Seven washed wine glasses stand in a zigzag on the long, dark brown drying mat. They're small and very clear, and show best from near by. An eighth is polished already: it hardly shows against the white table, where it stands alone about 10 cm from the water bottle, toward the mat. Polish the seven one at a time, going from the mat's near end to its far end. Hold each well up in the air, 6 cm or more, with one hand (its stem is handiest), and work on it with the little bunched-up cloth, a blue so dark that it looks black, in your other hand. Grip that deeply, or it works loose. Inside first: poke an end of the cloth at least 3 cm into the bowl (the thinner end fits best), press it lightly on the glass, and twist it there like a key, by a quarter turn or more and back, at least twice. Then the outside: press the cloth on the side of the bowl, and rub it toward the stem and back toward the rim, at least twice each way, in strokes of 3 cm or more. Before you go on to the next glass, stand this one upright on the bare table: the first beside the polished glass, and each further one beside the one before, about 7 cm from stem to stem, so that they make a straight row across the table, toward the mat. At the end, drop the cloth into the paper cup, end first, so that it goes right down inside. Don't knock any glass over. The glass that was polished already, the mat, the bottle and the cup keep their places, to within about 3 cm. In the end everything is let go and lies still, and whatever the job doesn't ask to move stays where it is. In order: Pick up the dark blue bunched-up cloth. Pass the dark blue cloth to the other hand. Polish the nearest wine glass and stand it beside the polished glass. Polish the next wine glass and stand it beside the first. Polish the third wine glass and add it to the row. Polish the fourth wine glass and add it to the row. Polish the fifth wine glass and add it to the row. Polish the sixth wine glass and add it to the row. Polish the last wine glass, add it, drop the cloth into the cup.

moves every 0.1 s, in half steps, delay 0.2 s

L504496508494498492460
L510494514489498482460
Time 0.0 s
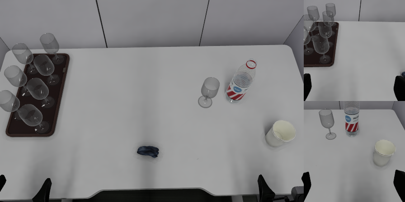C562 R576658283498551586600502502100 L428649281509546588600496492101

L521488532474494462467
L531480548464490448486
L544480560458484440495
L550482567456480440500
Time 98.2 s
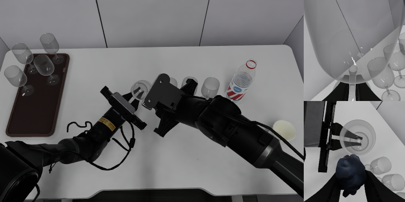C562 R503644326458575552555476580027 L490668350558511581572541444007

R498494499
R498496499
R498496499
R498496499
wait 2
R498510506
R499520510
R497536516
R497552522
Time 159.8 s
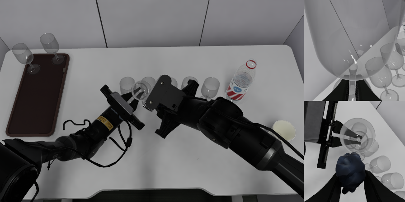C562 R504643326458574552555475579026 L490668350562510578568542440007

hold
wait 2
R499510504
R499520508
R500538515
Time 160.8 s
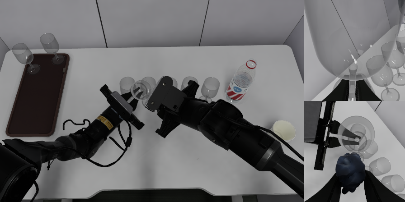C562 R504647328457572554556475579026 L490669351561512578568543440007

R494548519 L503496497
R492520506 L503496497
R490498497 L503498497
R495478484
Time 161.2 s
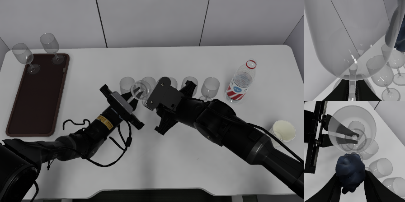C562 R503652332457572554556474578026 L490668351561511578568543441007

R499464477
R499454470 L500506500
R500444466 L497508501
R498446468 L495512503
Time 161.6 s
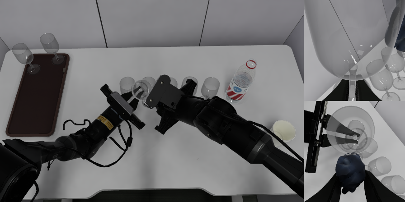C562 R504649330459574553556474579026 L491666350563508578568543441007

R496452473 L492514504495498503494
R499490491 L494512504
R499522504 L495510503
R498542514 L497508501
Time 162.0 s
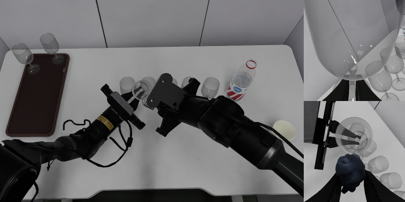C562 R504642326459574553556475579026 L491667350563509577568543440007

R496556518 L497504501
R495562523 L500496500
R493566527 L503490499
R493558523495498496490 L503490497
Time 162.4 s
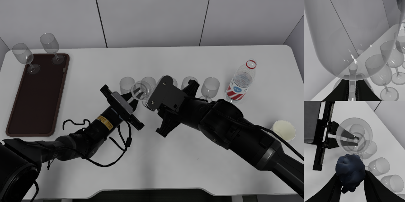C562 R504647329457572555556474579026 L490669350562512578568543440007

R493550515495498496490 L505490497
R492524504495498496490 L504490499
R491502495495500496490 L504490499
R492484485495500496490 L504492499
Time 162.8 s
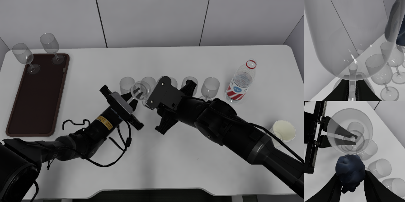C562 R504652332457572555556474579026 L489669350562512578568543440007

R499472479494500498490 L504494499
R498464472 L503500499
R500456468
R497460470 L497504501
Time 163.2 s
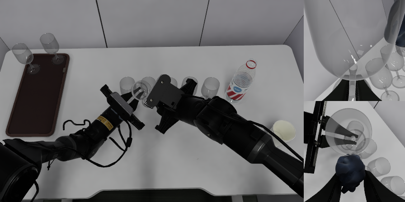C562 R504649330459573554556474579026 L490668350562509578568543440007

R498468474 L497504503
R497482482 L497504503
R495490488 L497504503
R494496492 L497504503
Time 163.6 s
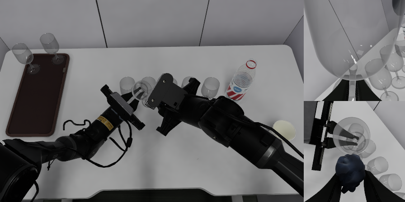C562 R505643327458573554556474579026 L490668350563510577568543440007

R494496492 L497502501
R494498492
R494498492
R496498494
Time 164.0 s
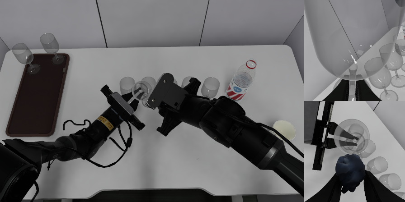C562 R505643327458573554556474579026 L490668350562510577568543440007

R496500494
R495500496
R497502497
R497502497
